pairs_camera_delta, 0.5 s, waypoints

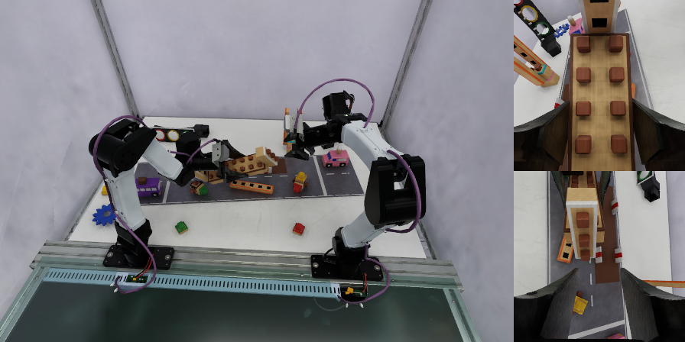R 94 -74 943, -86 14 50, 1 -96 29, 48. L -41 -18 1024, 100 -2 9, 5 93 -37, 63. Camera 819, -1 -73 -69

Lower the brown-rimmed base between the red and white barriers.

R: position x=+72 y=+19 z=-18 rotation rx=-12.5 ry=+14.4 rz=+14.0 grip=-1 | L: position x=+27 y=-71 z=+18 rotation rx=-5.2 ry=-4.7 rz=+2.9 grip=-41
